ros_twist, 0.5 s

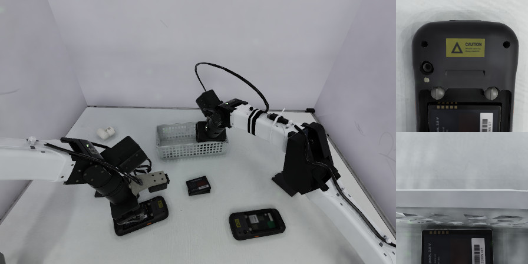R 519 -26 38, 49 19 -85, 17 -98 -13, 61. L 209 172 48, 13 -22 -97, -90 -43 -2, 65. Camera -86 4 589, 76 0 -65, 2 -100 2

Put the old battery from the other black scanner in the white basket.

right_twist: {linear: {x: -0.005, y: -0.005, z: -0.005}, angular: {x: -0.02, y: 0.03, z: 0.00}}
right_gripper: {position: 0.061}
left_twist: {linear: {x: 0.000, y: 0.001, z: 0.000}, angular: {x: 0.00, y: 0.00, z: 0.00}}
left_gripper: {position: 0.065}
